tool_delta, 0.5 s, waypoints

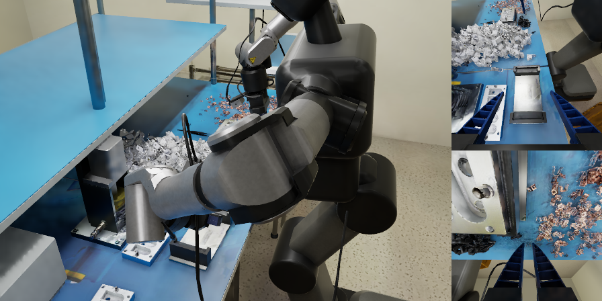R 144 728 1299, 19 98 -6, 30 0 95, 16. L -70 643 732, 27 67 69, 93 0 -37, 102. Camera 755, 0 54 84, 100 0 0

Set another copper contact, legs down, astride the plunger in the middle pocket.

R501499513500500500499 L500500500500500500501
